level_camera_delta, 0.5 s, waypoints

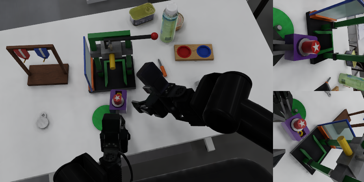R 16 761 305, -54 74 39, 59 0 81, 52. L -63 849 257, 2 57 82, 100 0 -3, 12. Camera 900, 0 92 39, 100 0 0

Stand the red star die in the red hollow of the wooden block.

R498499500500500500501 L498499486500510499488
